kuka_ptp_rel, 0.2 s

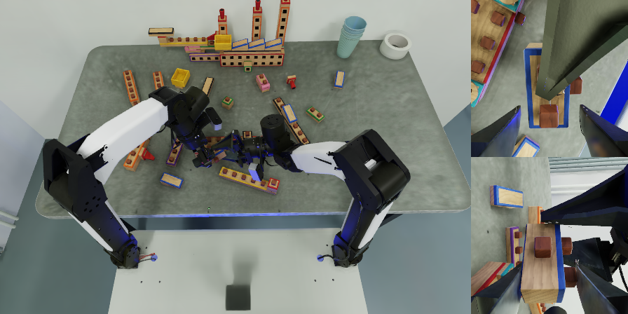R joints 36 101 45 34 -50 -105, 274 52 125, 3 97 -25, 7 25 97, 43. L joints -34 97 82 -69 13 29, 254 88 121, -7 -24 -97, -88 -43 18, 52. Camera -125 -9 823, 48 1 -88, -1 -100 -1

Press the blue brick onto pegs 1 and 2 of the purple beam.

R: GRIP(0.0)
L: PTP_REL {A1 -0.03, A2 -0.19, A3 -0.29, A4 0.31, A5 -0.03, A6 -0.21}
L: GRIP(11.3)
